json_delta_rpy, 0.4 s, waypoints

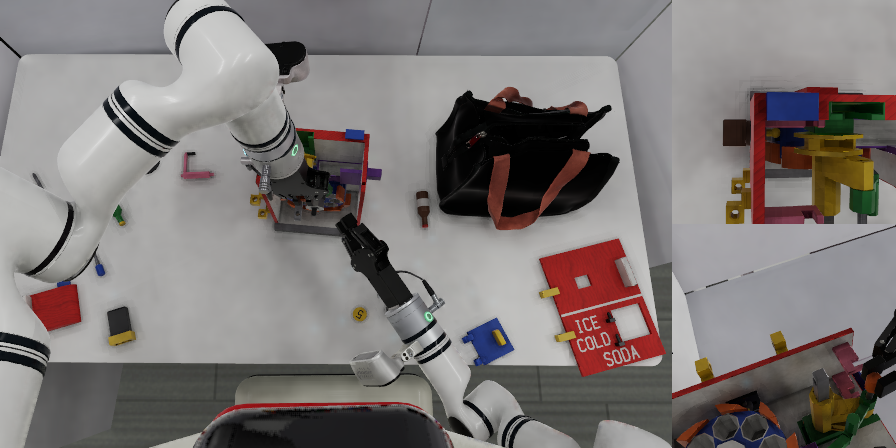R 329 -27 164, 82 56 12, 6 -29 96, 17. L 357 35 218, -5 -14 -99, -10 -99 14, 11. Camera 147 -11 866, 25 0 -97, -1 -100 0

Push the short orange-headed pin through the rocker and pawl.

{"right": {"position": {"x": 0.0, "y": -0.1, "z": -0.1}, "rotation": {"roll": 0.0, "pitch": 0.0, "yaw": 0.1}, "grip": 0.27}, "left": {"position": {"x": 4.4, "y": -0.4, "z": -0.2}, "rotation": {"roll": 0.0, "pitch": -0.2, "yaw": -0.1}, "grip": 0.00}}
